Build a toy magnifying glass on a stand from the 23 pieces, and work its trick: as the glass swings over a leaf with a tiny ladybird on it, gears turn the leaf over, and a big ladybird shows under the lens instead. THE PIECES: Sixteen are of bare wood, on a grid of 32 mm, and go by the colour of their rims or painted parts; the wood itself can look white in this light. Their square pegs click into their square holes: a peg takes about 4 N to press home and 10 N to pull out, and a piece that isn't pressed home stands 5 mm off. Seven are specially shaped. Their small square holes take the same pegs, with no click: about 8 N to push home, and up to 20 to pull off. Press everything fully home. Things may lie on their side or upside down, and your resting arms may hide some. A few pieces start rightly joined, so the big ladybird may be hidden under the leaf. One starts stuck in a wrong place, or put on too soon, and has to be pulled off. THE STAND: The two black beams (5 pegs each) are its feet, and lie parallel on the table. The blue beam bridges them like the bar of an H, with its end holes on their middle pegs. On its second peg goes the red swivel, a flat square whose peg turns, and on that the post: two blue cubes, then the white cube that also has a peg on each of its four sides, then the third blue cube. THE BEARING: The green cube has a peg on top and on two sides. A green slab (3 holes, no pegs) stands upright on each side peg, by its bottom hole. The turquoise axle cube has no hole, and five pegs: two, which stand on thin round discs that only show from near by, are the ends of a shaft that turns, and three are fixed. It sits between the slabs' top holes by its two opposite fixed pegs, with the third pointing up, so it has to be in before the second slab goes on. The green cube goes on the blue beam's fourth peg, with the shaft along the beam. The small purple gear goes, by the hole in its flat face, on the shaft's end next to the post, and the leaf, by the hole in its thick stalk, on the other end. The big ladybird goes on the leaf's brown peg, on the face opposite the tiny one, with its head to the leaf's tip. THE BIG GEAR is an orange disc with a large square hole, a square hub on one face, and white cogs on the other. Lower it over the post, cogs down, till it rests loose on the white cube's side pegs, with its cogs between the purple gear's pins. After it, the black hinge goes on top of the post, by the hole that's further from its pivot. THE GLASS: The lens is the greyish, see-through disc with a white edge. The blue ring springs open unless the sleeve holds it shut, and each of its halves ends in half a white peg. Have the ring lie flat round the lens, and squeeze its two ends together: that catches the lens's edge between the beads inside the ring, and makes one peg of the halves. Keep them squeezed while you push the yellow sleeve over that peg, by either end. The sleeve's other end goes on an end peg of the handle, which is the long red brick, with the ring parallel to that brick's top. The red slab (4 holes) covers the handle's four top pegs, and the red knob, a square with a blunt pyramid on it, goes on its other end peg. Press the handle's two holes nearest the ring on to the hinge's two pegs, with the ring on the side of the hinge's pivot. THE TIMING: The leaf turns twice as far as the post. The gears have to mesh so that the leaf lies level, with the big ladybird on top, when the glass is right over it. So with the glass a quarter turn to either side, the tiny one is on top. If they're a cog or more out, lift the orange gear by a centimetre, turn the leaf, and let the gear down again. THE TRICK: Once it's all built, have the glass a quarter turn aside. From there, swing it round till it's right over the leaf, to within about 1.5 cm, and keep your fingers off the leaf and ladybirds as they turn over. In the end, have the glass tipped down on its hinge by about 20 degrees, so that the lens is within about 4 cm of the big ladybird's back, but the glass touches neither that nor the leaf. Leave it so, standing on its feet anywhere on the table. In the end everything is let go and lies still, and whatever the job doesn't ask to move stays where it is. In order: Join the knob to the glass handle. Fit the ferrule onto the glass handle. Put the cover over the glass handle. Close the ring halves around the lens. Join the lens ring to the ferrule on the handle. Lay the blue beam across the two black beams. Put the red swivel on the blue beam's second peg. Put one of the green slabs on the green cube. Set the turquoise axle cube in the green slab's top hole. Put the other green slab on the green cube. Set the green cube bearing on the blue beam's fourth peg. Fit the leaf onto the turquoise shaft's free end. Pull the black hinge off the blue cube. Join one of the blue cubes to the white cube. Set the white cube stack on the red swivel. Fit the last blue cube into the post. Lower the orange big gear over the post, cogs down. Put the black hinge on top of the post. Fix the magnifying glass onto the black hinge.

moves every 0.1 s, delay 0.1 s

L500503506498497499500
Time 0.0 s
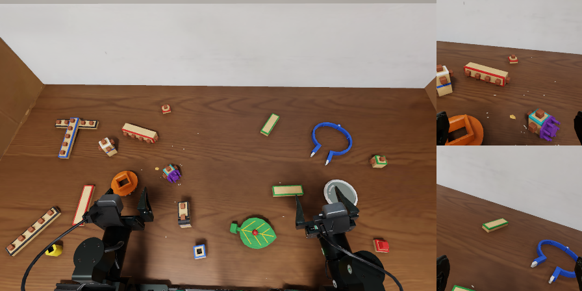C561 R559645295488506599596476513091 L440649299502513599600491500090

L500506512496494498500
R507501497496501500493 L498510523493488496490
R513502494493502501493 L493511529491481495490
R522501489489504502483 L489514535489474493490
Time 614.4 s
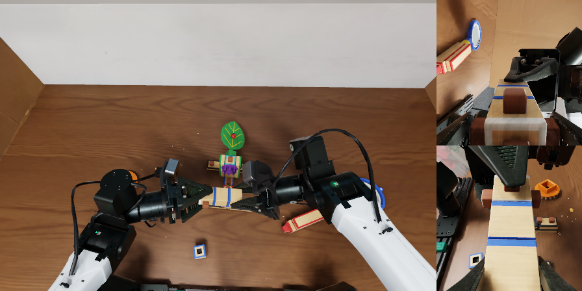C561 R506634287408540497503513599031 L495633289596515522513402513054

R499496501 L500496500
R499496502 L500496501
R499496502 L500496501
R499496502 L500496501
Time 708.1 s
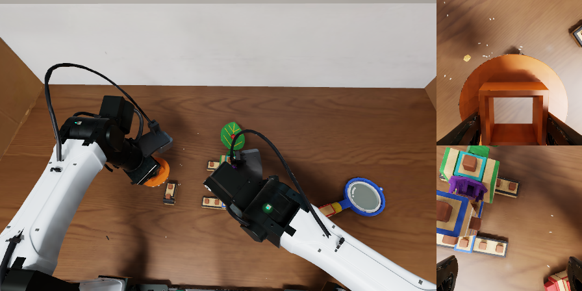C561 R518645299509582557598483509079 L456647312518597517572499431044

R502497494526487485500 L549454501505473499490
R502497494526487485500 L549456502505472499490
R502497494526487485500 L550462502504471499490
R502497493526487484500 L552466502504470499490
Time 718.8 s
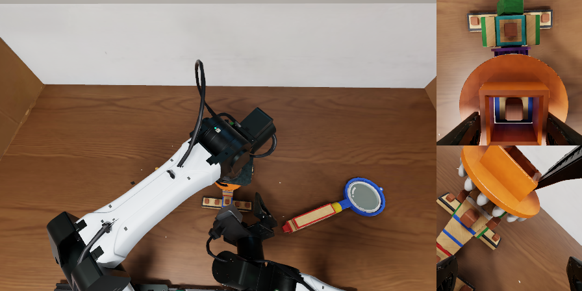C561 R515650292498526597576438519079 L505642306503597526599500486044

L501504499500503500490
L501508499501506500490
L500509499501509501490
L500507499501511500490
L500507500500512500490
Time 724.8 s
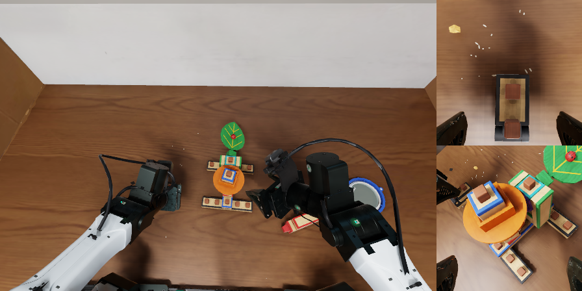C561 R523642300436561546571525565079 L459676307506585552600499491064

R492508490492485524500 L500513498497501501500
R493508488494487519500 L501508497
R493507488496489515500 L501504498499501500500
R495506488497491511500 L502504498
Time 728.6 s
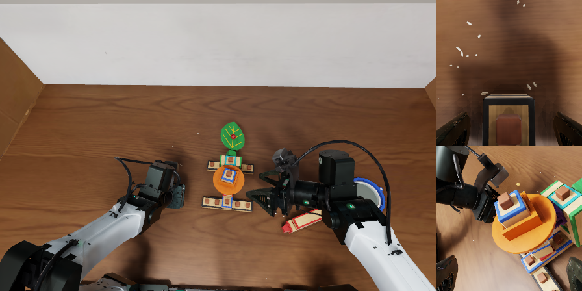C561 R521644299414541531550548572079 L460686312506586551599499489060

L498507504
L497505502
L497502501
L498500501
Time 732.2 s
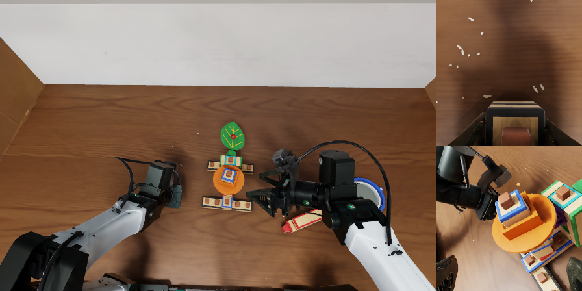C561 R521644299414541531549548573079 L459688311505587548599499490032

L509449510506506498490
L519437513508515498490
L526432510507523499490
L531431507507530499490
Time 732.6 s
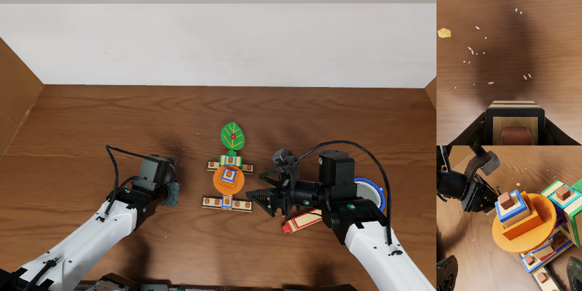C561 R521644299414541531549548573079 L460675310508588546599499485032

L534432506507534499490
L537439504506536499490
L538445504505538500490
L538449503505538500490
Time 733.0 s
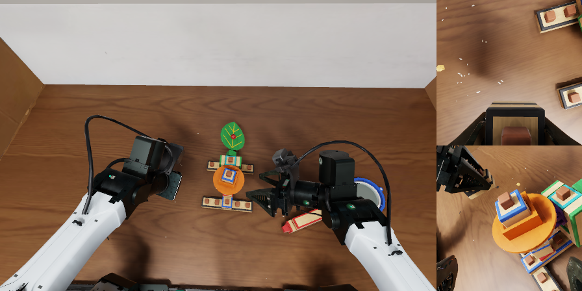C561 R521644299414541531549548573079 L468656310521588542591498459032

L538453502504538500490
L538458500504538499490
L538460500505538498490
L538464499505538498490
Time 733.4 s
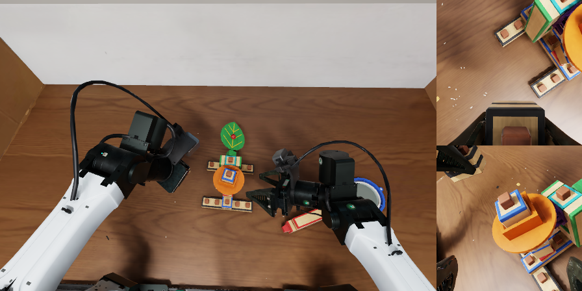C561 R521644299414541531549548573079 L477642310533588533573498432032

L538467499505539498490
L538472498505539498490
L537475498505538497490
L537480497505538497490
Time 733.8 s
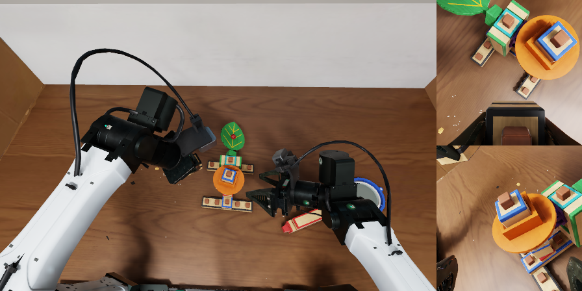C561 R521644299414541531549548573079 L486634309542589519547497412032

L537483497505538497490
L537488497505538497490
L536491497505538496490
L535495496504537496490
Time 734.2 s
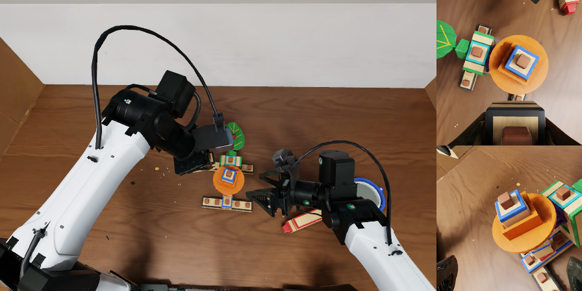C561 R521644299414541531549548573079 L495630308546589503515496401032

L534499496504536495490
L530504496504532495490
L526508496504528495490
L519509497504520495490
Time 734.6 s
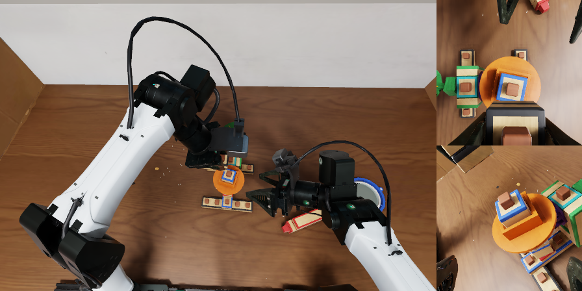C561 R521644299414541531549548573079 L503632308546588490485496401032

L514509498503514496490
L510506498502509496490
L509505498501507497490
L508506496499506497490
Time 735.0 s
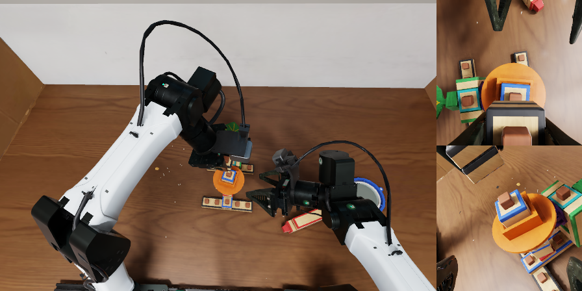C561 R521644299414541531549548573079 L505633308546588488475499403032

L507506495499505498490
L507506495499505498490
L507506495499505498490
L507505496499505498490
L507505496499504498490
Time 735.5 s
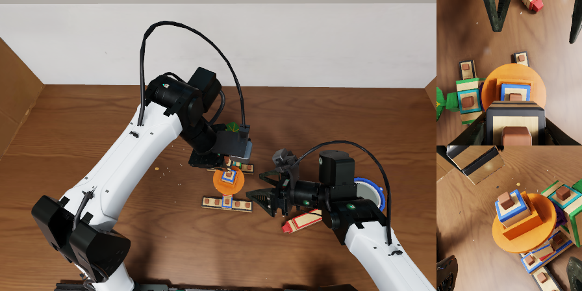C561 R521644299414541531549548573079 L505634308546588487474500403032

L508505496499504498490
L507505496499504498490
L507505496499504498490
L507505496499504498490
L507505496499504498490
L503509501497501497490
L498511506496499496490
L497509506496498497490
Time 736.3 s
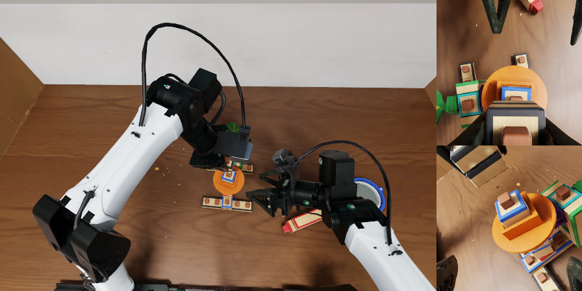C561 R521644299414541531549548573079 L506635308547587486473500404032

L500509504496500496490
L506509500497502494490
L508508496498503494490
L507505493499503496490
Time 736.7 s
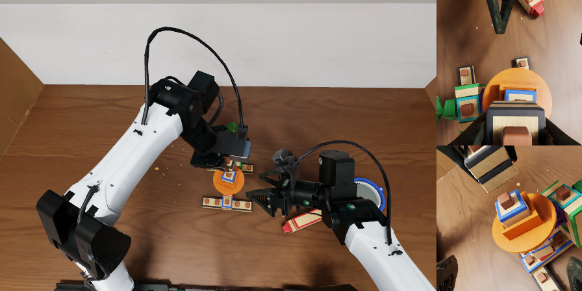C561 R521644299414541531549548573079 L506637309550585484473498404032

L506500492501503497490
L504500494502503497490
L502500495502502497490
L502497495502502497490
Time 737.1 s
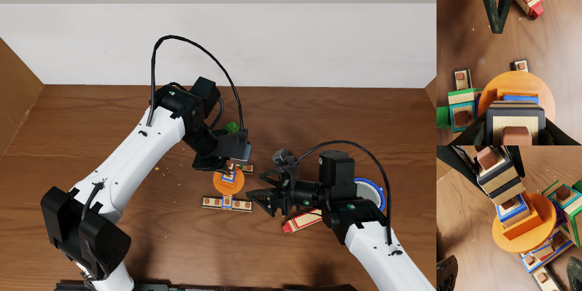C561 R521644299414541531549548573079 L507641308551584483473497404032

L501496495502502498490
L501498495
L501498496
L500498496
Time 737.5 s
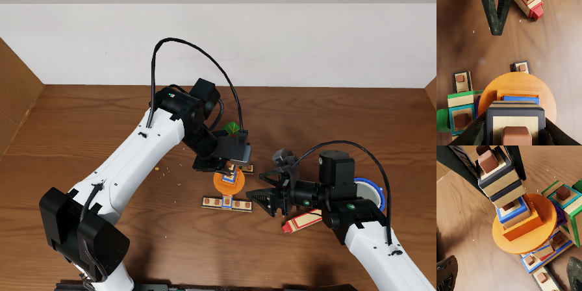C561 R521644299414541531549548573079 L507641308552583483472498404032

L500498496
L500498496
L500498496
L500498496
L500498497
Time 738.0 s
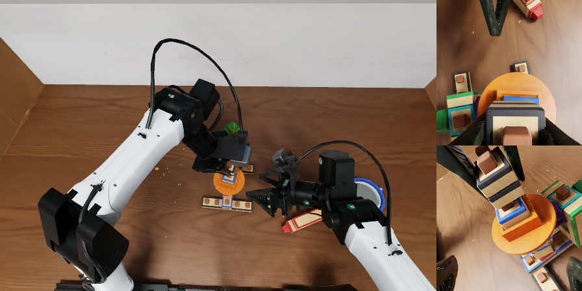C561 R521644299414541531549548573079 L507641308553583483472498404032

L500498497
L500498498
L500498499
L500498499
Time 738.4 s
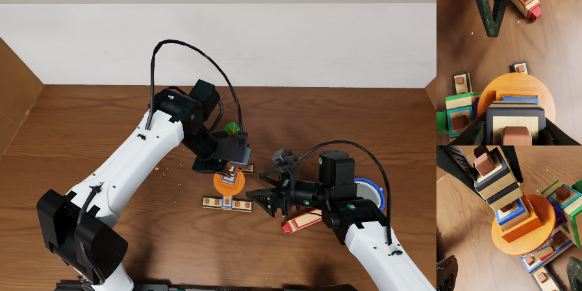C561 R521644299414541531549548573079 L507641307553583483471499404032

L500498499
L500498499
L500498499
L500498499
L500498499
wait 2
L498499504500498503490
L496499509500496506490
L496499511501496506490
L497499513502496505490
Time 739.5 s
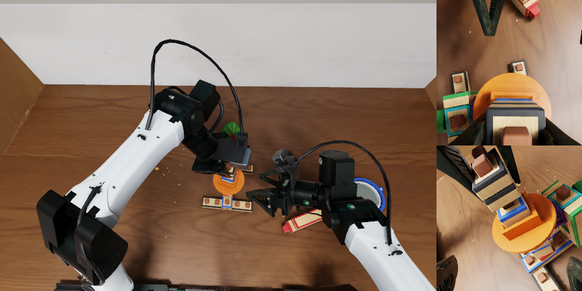C561 R521644299414541531549548573079 L507641307551584483471498404032

L499502512501497504490
L500502510500497503490
L501500506500498501490
L502499502500499500490
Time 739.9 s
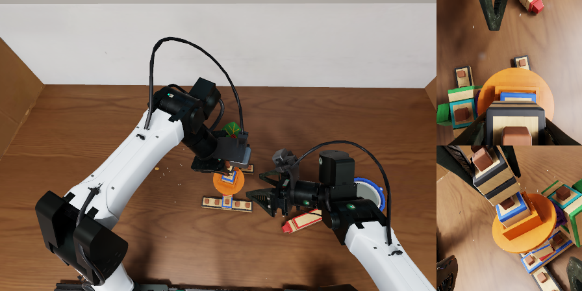C561 R521644299414541531549548573079 L506640308549586485472500404032

L501499499
L501498497499500500490
L501499497499500499490
L502499497500501499490
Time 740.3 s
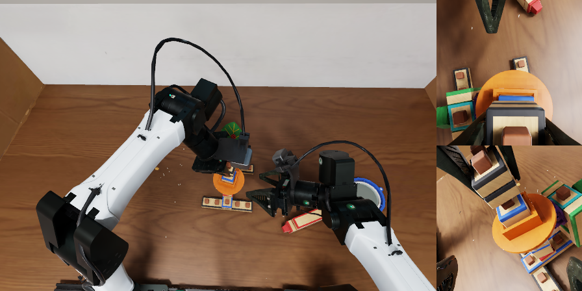C561 R521644299414541531549548573079 L507641307549586484471499404032

L502499498
L502497499
L501498501
hold
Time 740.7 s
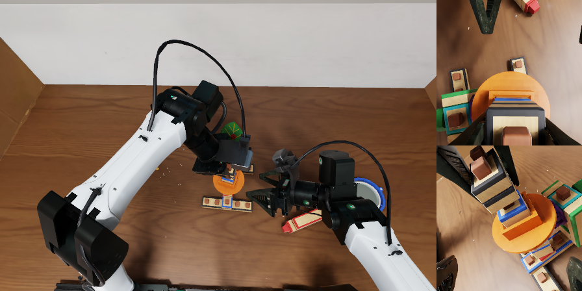C561 R521644299414541531549548573079 L507641306549586483470499405032

L501499501
L500500500
hold
L500498500
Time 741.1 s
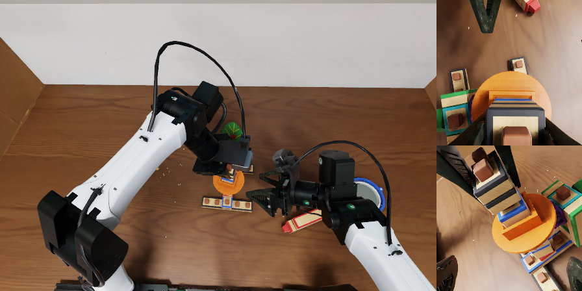C561 R521644299414541531549548573079 L507642306549586483470499405032

L501496501
L501496501
L501496501
L501496501
L501496501
L501496501
L501496501
L501496501
L501496501
L501497501
L501497501
L501498501
L500498501
L500498501
L500498501
L500498501
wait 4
L500502501500500501490
L500505501501501503490
L496515501499501506490
L493525500498501509490
L489532499496500512490
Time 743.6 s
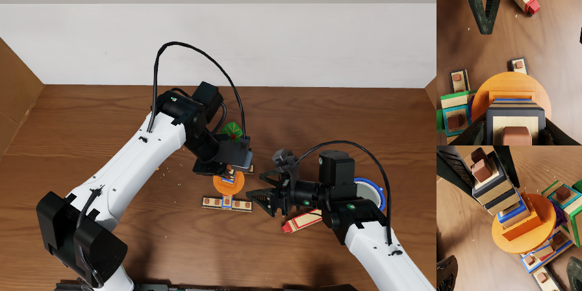C561 R521644299414541531549548573079 L507642306549586484470499405032

L486538498495500514490
L484541497494500516490
L481546496493500518490
L483544496493500517490
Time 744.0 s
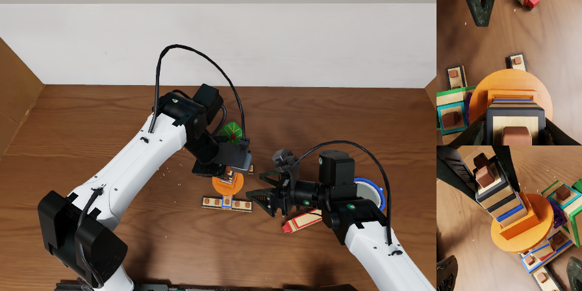C561 R521644299414541531549548573079 L506644306547587484469499405032

L483543497493500516490
L488530498494499512490
L493518500496499507490
L498509501498499503490
L502499503500499500490
L501500502
L501501502
L501501502
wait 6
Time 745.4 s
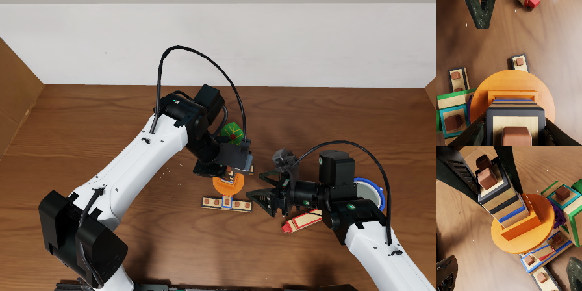C561 R521644299414541531549548573079 L507644306547587484468500405032

L501500502
L501500502
hold
hold
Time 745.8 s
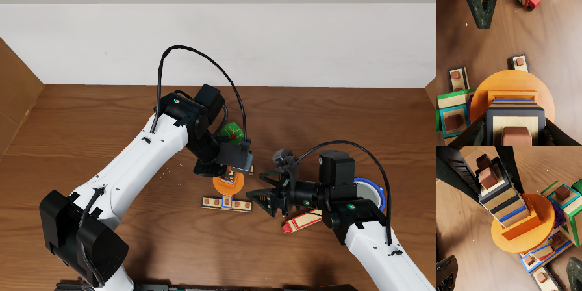C561 R521644299414541531549548573079 L507644306547587484469499405032

L501501501500500500526
L500501501500500500526
L500501501500500500521
L499503499
L499504499
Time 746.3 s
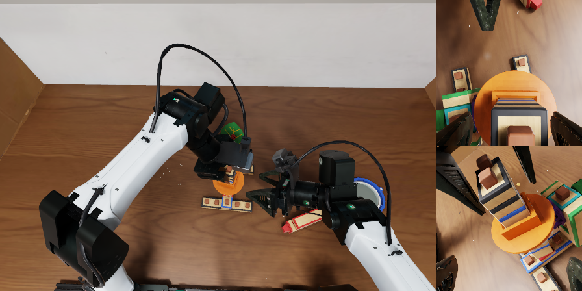C561 R521644299414541531549548573079 L507643307548587485469500405056

L499504499
L499504499
L499504499
L499504499
L499504499
L499504499
L499504499
L499504499
L499504499
L499504499
L499503499
L499503499
L499503499
L499503499
R503498499499504499500 L497493500
R506496497499507498500 L494483502
R510498495496514496490 L492468505
R513504495493519495490 L492456509504500497500
R517509497489524494490 L489455506504494495510
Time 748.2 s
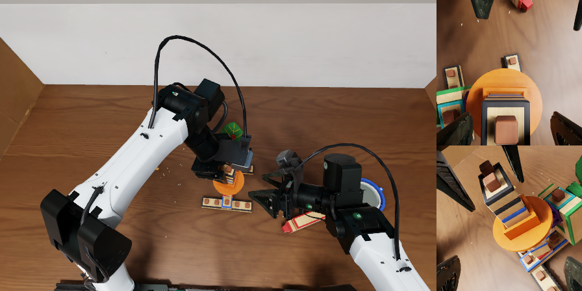C561 R523641298418542538556546569072 L505638305545587481469495405056

R520512499486528494495 L488460500503488493510
R522514500486530493500 L487466494500481492518
R524514501486531493500 L485463489499475489514
R526515502487533492500 L485468487497471488507
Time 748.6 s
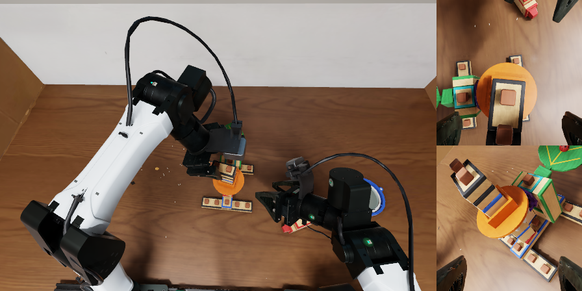C561 R528642295432551552573549548066 L502629306552585488481497402075

R527515502487533492500 L485475486494469488500
R528510504489534493500 L486482486492468488500
R529505506491535493500 L485485486491468488500
R530505507491535493500 L485487486490468488500
